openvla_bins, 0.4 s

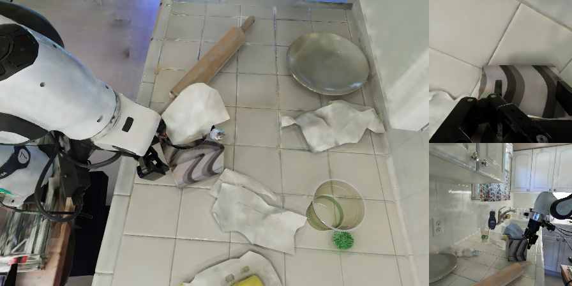R -115 25 572, 27 33 90, -38 -83 42, 65. Camera 595, 0 -45 -89

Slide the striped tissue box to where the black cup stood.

154 108 138 128 143 158 190
